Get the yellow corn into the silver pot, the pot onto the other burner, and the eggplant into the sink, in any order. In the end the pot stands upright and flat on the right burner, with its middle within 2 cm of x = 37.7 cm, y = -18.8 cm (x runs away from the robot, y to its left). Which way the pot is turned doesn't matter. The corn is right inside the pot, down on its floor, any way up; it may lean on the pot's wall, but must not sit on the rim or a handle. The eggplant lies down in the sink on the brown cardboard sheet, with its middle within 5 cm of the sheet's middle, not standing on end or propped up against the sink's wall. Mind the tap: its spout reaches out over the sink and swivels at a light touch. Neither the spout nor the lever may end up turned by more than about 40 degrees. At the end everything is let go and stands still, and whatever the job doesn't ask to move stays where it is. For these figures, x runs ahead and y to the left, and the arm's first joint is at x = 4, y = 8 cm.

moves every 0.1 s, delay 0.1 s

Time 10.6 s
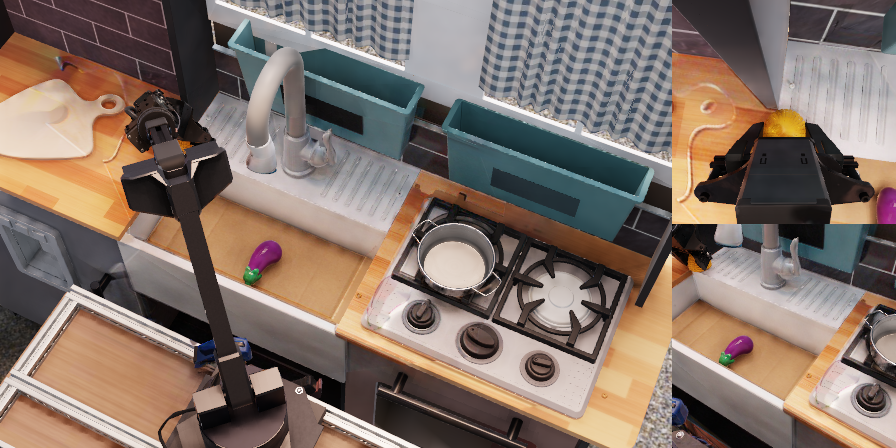C557 R448801477516588544404503528037

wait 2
R499493497
R498487494
R498480480499502502490
R499471467499505503490
R505479450498512507490
R508491437497516511490
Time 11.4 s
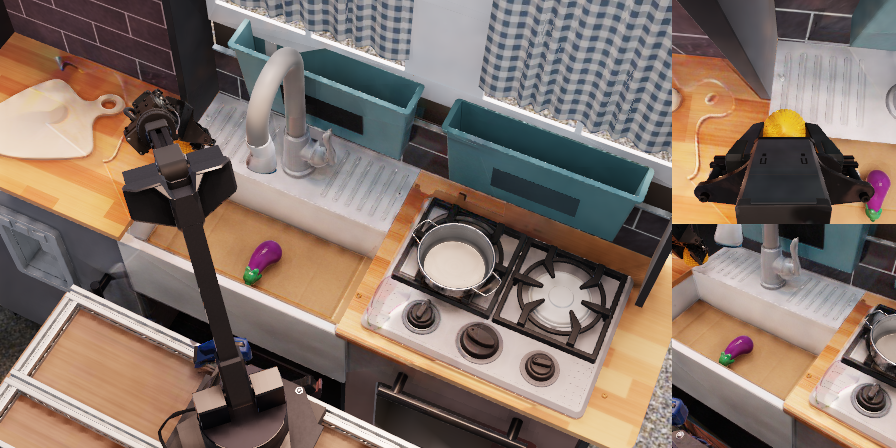C557 R449794470515588545406500533036

R515497432496517512490
R519495435497517513490
R531494441498520509490
R541494446497523505490
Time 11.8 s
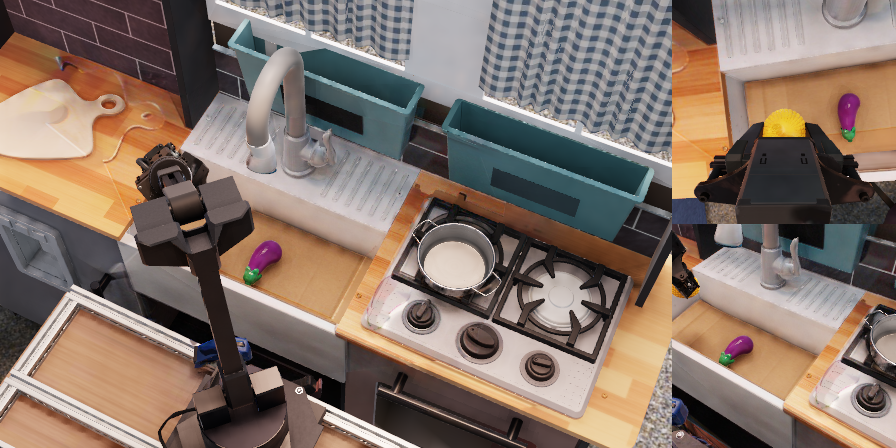C557 R455793444511592538417487554036

R553494456497525502490
R558493464497525500490
R563492471496527499490
R565491474495528499490
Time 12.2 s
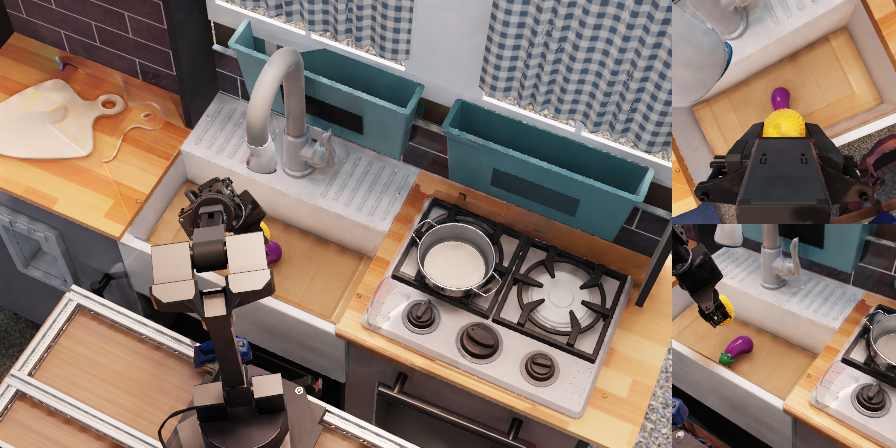C557 R475790430520593532438487577036

R566489480494529500490
R566487484494530500490
R567484491495532500490
R565483495495531500490
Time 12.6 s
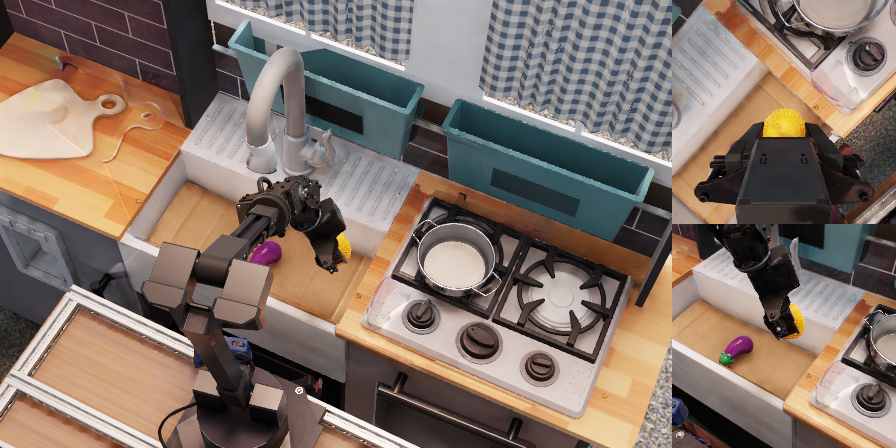C557 R500784423532594516471493595036

R564487494494530500490
R564488495494529500490
R554497495495522501490
R546506496496515501490
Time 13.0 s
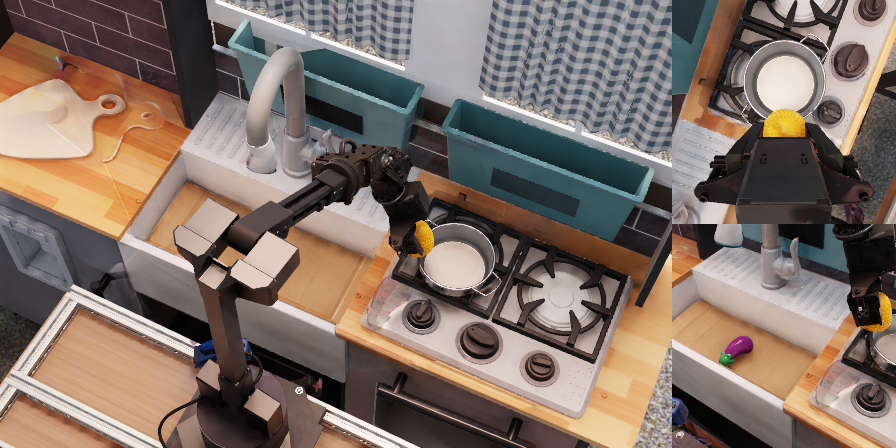C557 R524778424535594498508499600036

R528510496497509502490
R517510496498504502490
R506506497
R501502498
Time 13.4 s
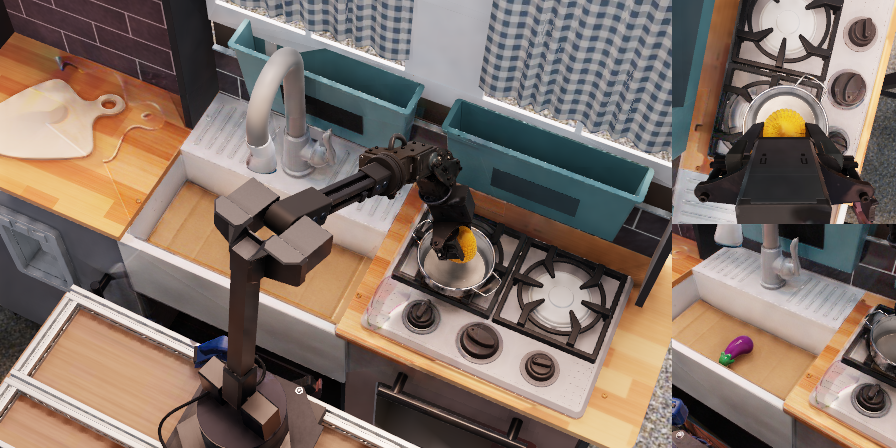C557 R535781423534594492519502598036

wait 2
R498501498
R498501498
hold
R500507499
R501513499
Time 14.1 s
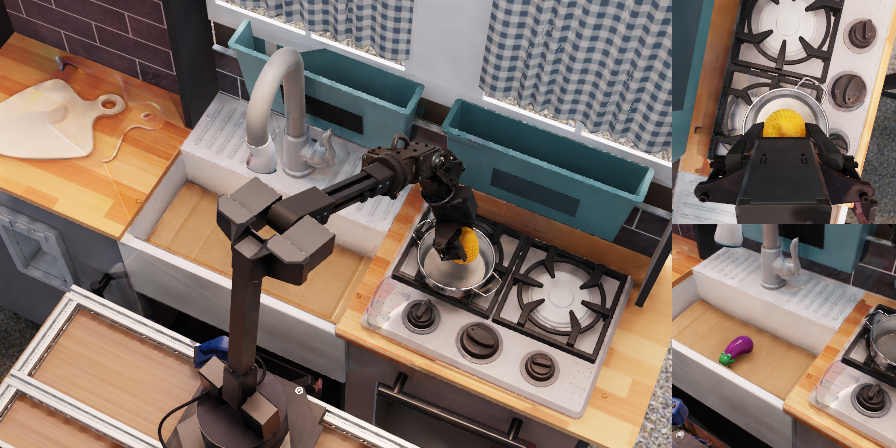C557 R536782423534594492519502598036

R500521499
R499525499
R497524497
R497519496
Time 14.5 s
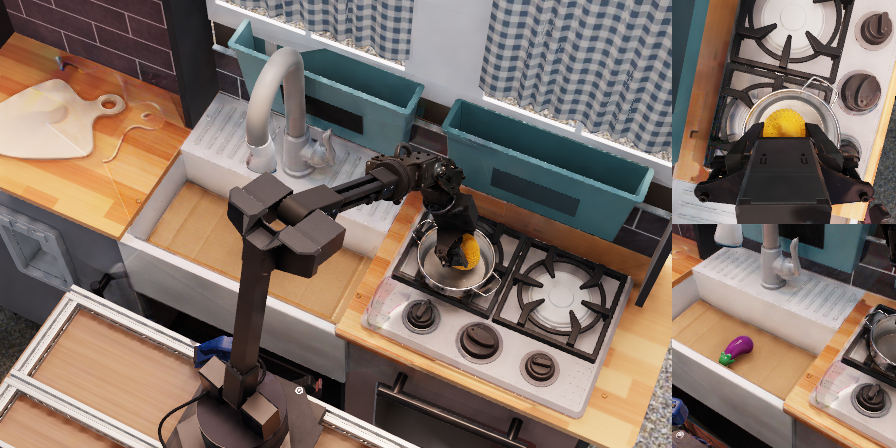C557 R537787424535593493519501598036

R498510497499501501514
R498506497499501501513
R498503498499501501509
R498503498
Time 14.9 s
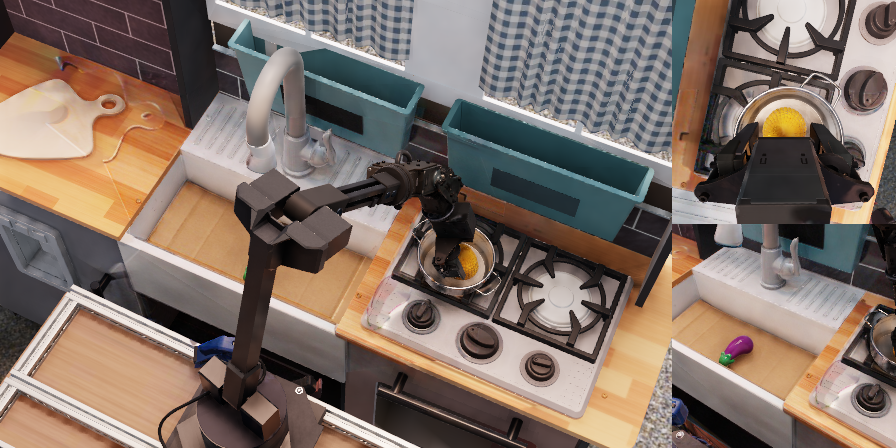C557 R536791424534594492519502598047

R498503498
R498502498
R498502498
R499502498
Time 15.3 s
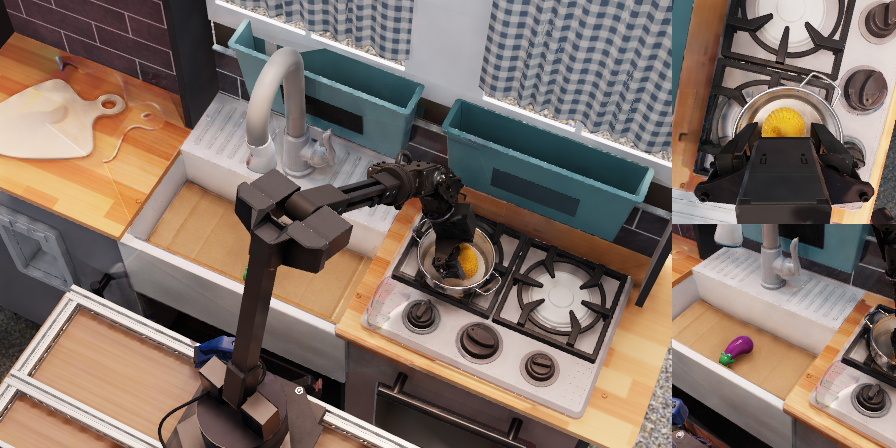C557 R536791423534594491520502598048

R499501499
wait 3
R500493500502500503500
R500485500504500506500
R499474496507500510474
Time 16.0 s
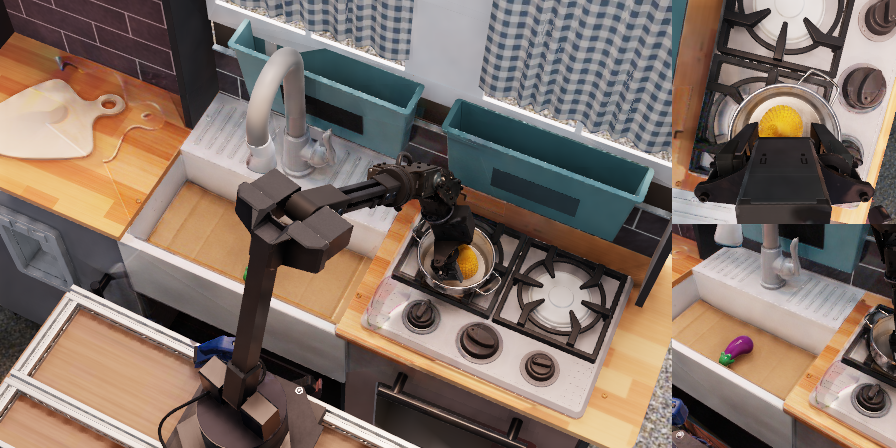C557 R535792422530595491519504598048

R499466492510500513474
R499473479512501513486
R497487467512501514500
R497499473507502509500
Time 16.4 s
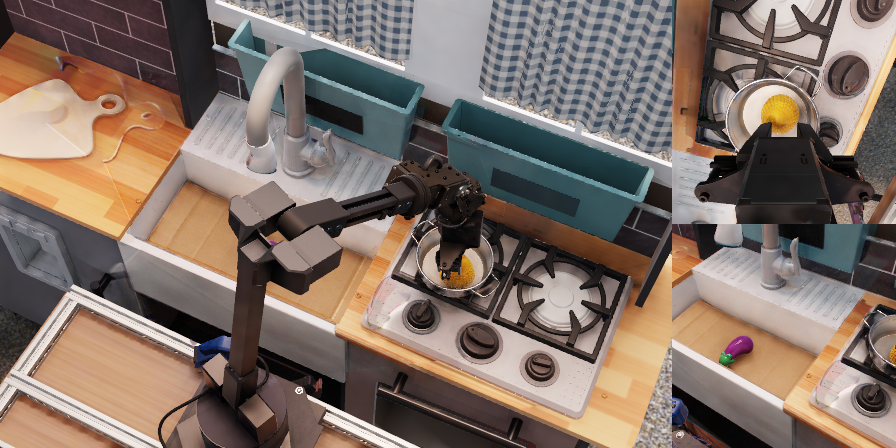C557 R533784417509600503516496599023

R499507485503503503500
R499504496
hold
R501498502
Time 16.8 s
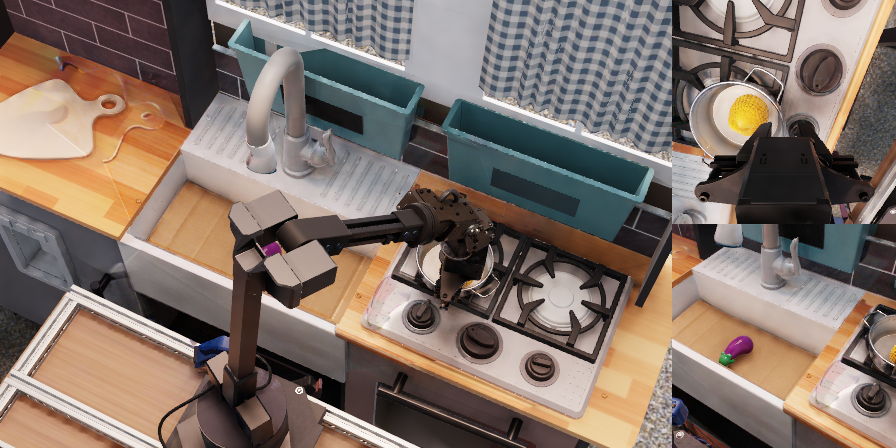C557 R532786411502600505519495598023

R501497503
R500497503
R501498502
R501498501
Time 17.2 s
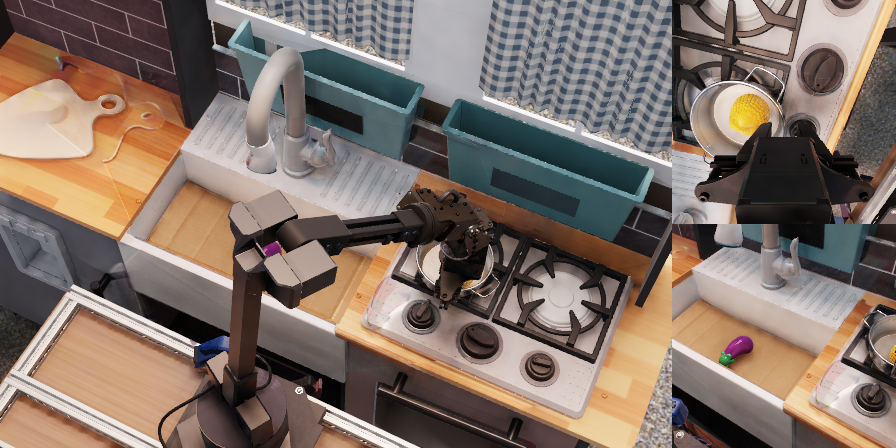C557 R532786411502600506519494598023

hold
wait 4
R496496502500512500500
R492493503500524500500
R489493505499534500500
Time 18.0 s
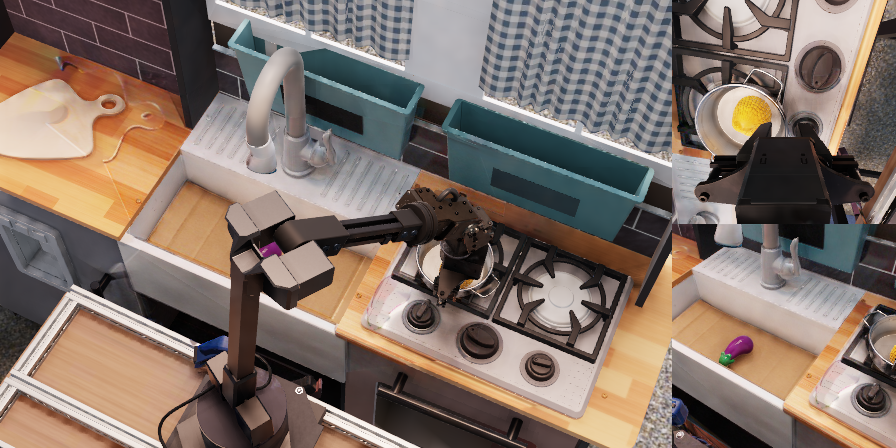C557 R532785411503600507527493596023

R484496508499539501500
R485503509499532501500
R488509508498526500500
R493518505498514500500
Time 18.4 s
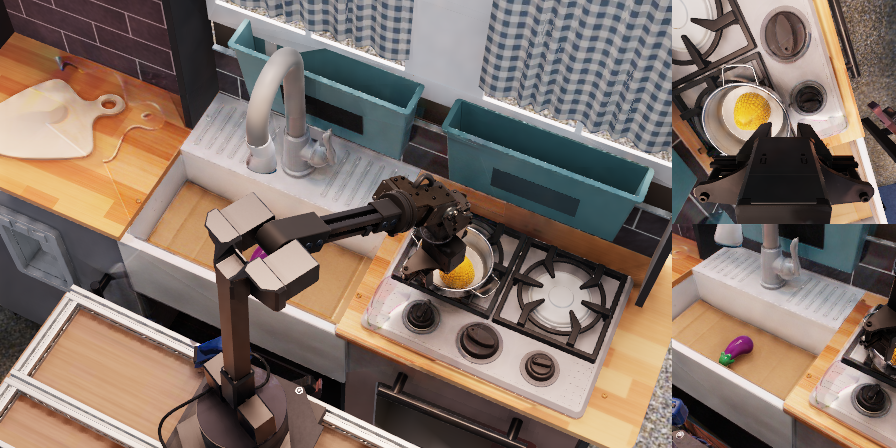C557 R527783416506600504576493564023

R498525502
R500524498
R498521497497499502500
R498513497497499501500
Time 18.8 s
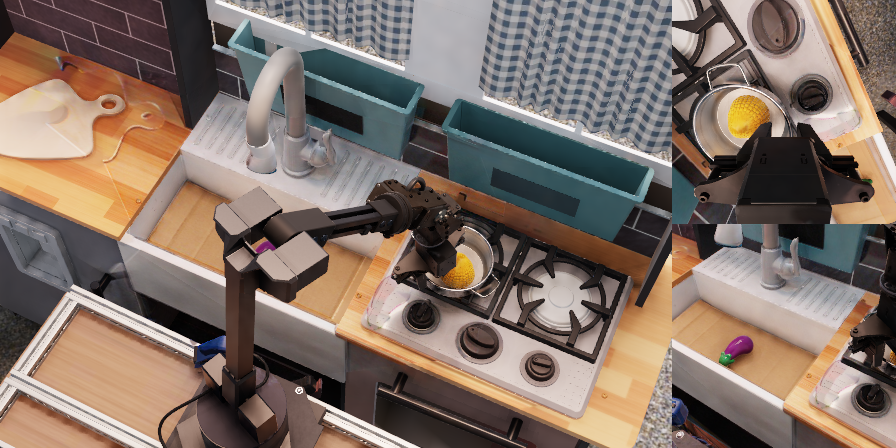C557 R526789418508600505581491558023

R498508497
R499506498498500501477
R499506497498499501477
R498506497498499501491
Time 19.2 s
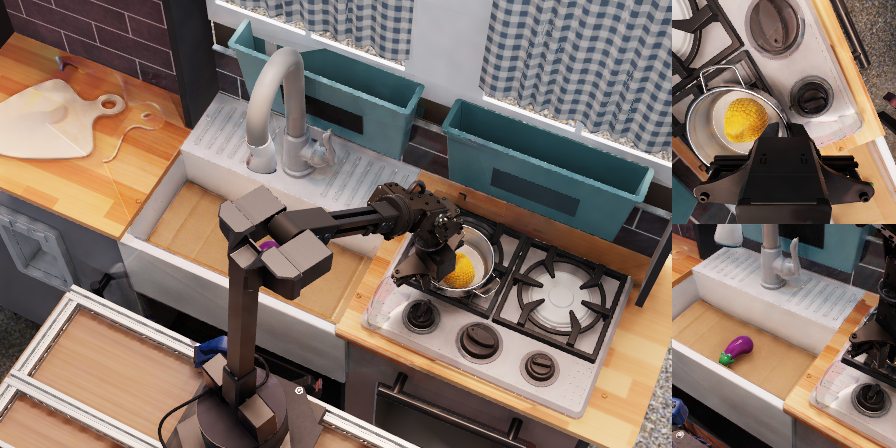C557 R526790417508600504581491558009

R498505497
R498505498
R498504498
R499503498
R499503498
R499503499
R500502499
R499502499
hold
R499502499
R499502499
R499502499
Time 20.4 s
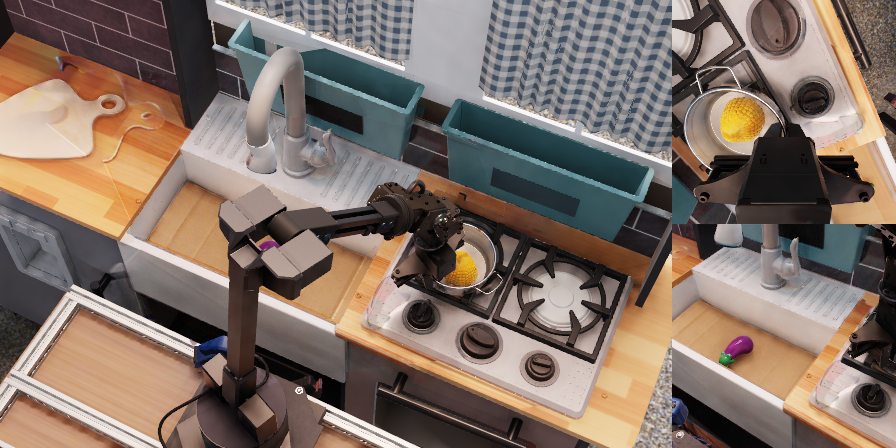C557 R526790418509600504581491558004

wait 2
R500494500
R500487500
R506476498
R512466497
R534471495503501497497
R554478492505502495497
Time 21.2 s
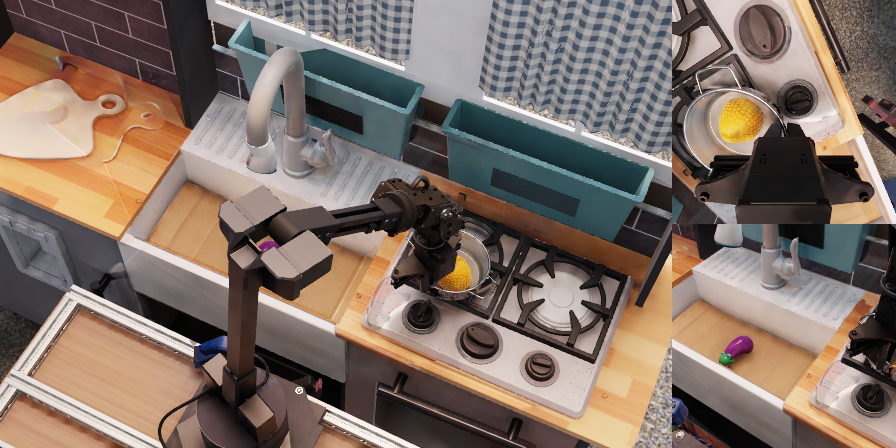C557 R526787415502600498579500562004

R564483488505503496497
R565490485503503498497
R557496488504503496497
R546502491504503496497
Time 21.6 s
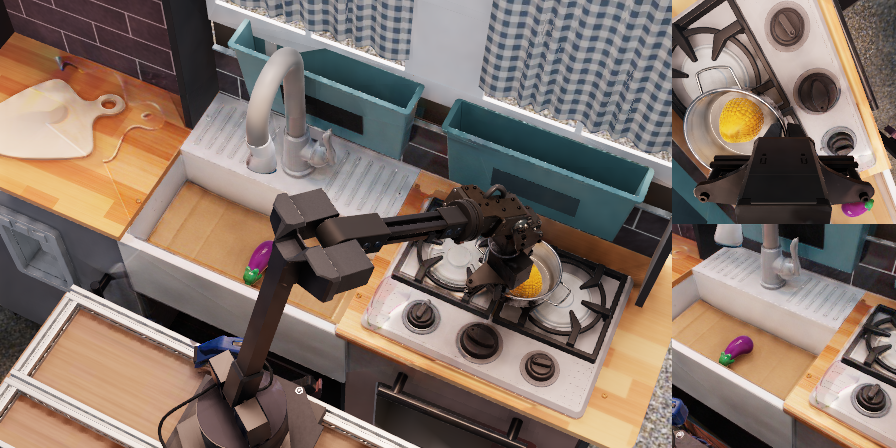C557 R548786410504600499579498562004

R528506496503502496497
R516509501504502496497
R508506502503502497497
R506505501502501498497
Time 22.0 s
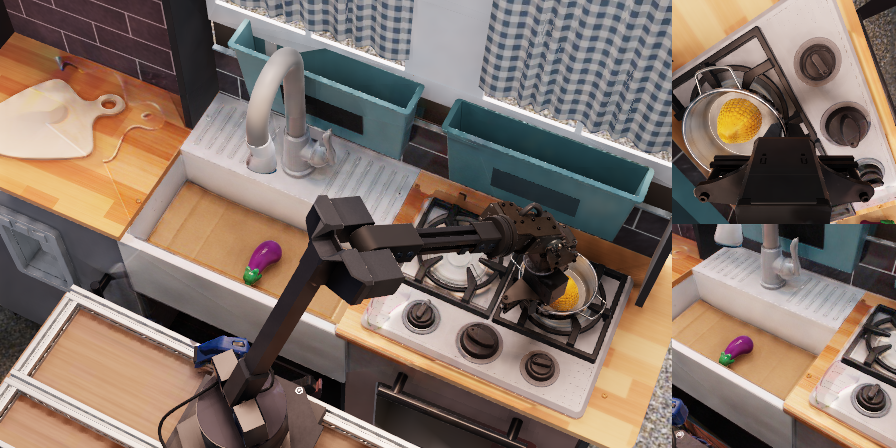C557 R557790408507600501579494561004

R505503501502501499519
R503501501502501500519
R503500500501501500512
R506489502503501497500
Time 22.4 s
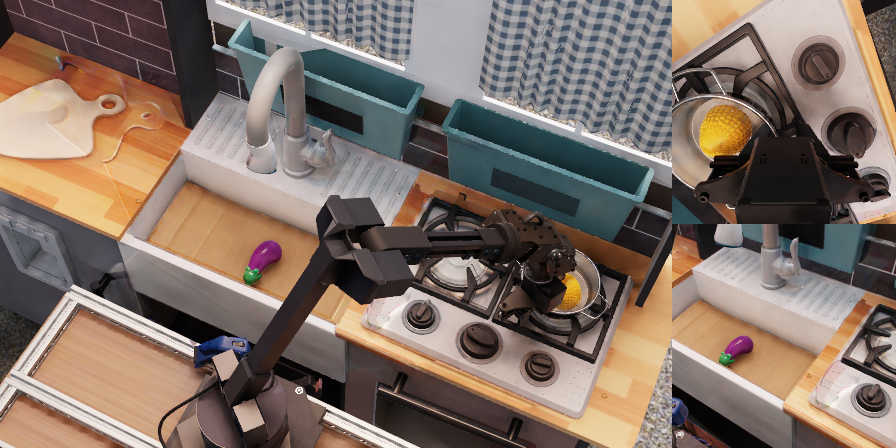C557 R557795408504600500579497561021

R506488502503502496500
R506488502503501496500
R505490502502501497500
R504493502502501498500
R502495501
R502495501
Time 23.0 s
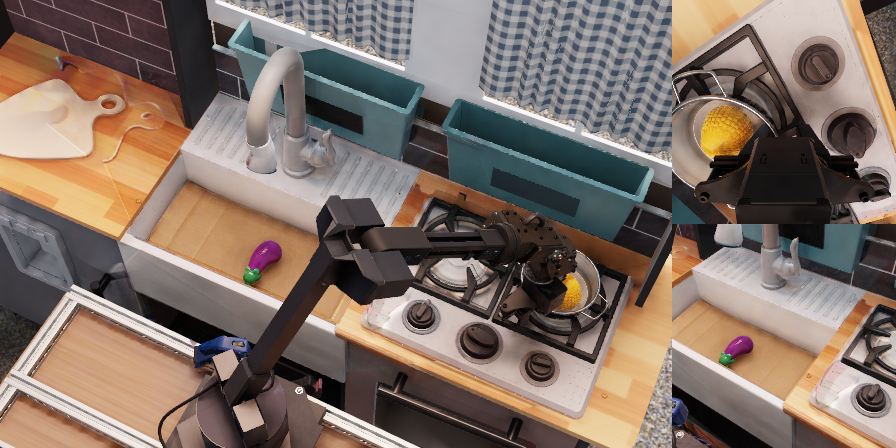C557 R557795408504600501580496560021

R502497501
hold
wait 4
R499491500
R498484499
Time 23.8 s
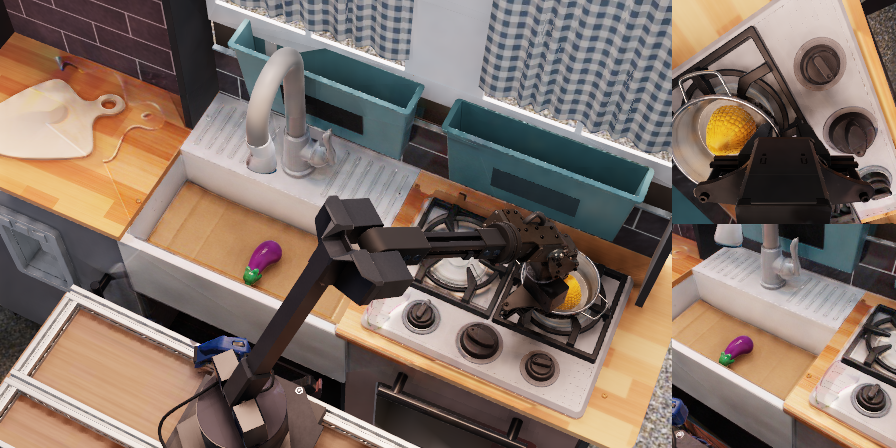C557 R558794408505600501580495560021

R497469498
R495459496
R495466496
R496477496
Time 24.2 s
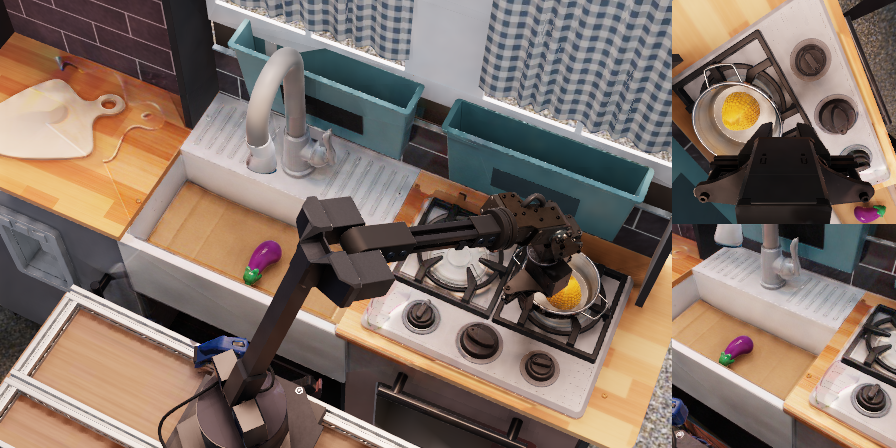C557 R557783408505600501580495560021

R497491496
R499498498
hold
hold
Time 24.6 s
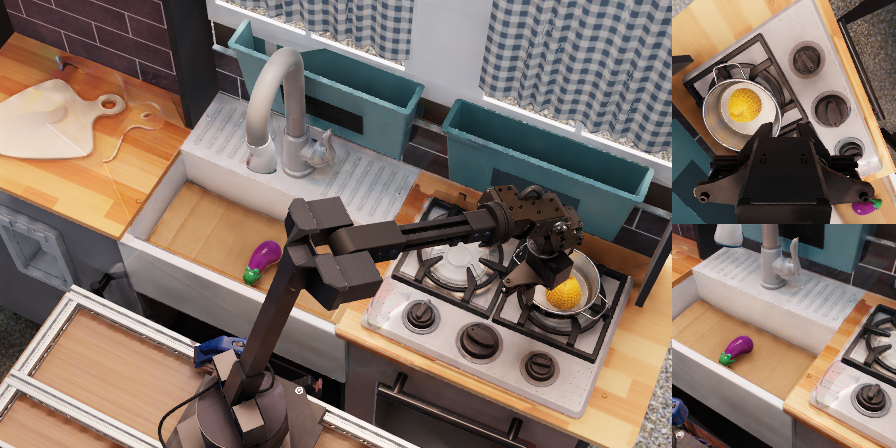C557 R556777407506600502580494560021

hold
hold
hold
hold
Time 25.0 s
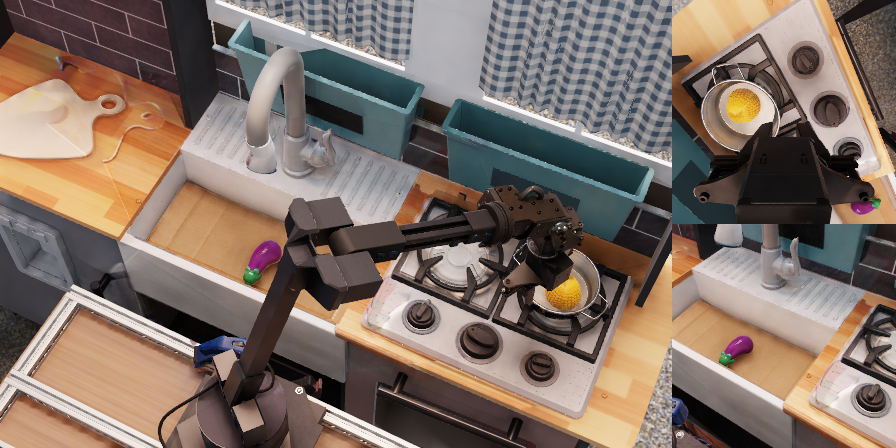C557 R556777407506600502580494560021

hold
hold
hold
hold
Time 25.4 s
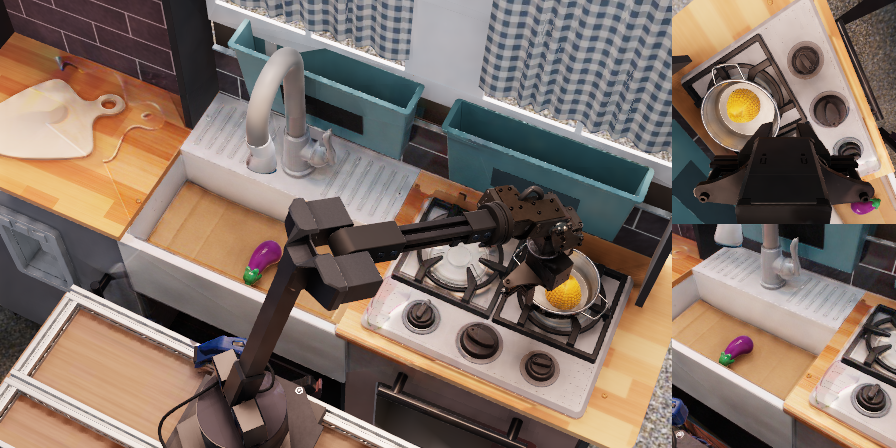C557 R556777407506600502580494560021

hold
hold
hold
hold
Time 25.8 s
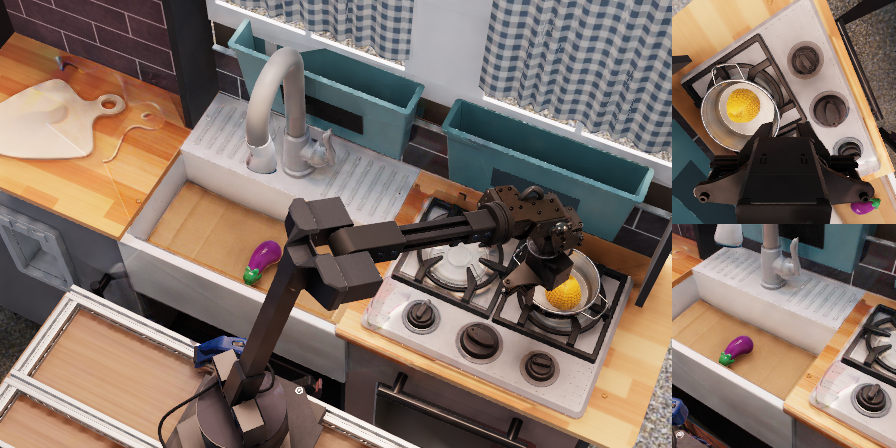C557 R556777407506600502580494560021

hold
hold
hold
hold
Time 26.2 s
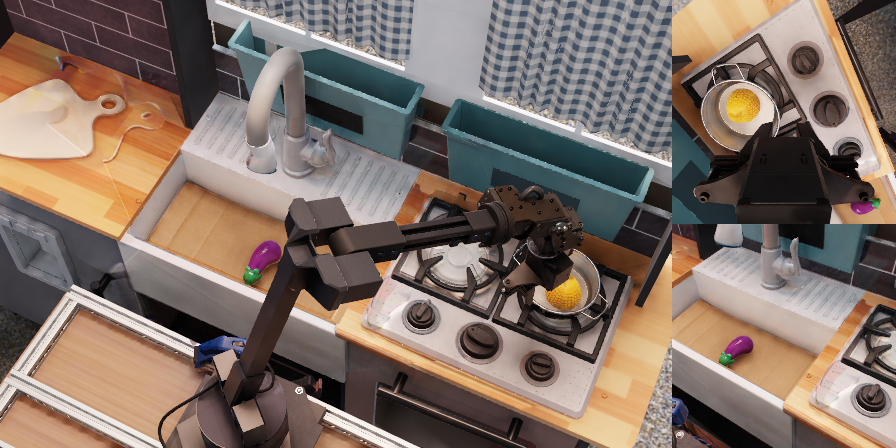C557 R556777407506600502580494560021

done
